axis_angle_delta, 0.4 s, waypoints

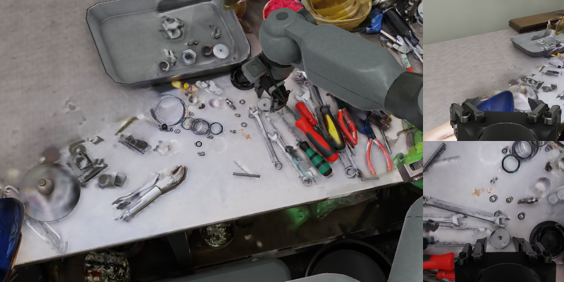R 574 -227 12, 0 1 -100, 91 41 0, 49. L 303 456 253, 77 -30 -56, -38 -93 -2, 89. Camera 91 14 1166, 34 -7 -94, -22 -98 0

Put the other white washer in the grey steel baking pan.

right rotation: -0.04 -0.17 0.98 0.1; gripper: 0.7
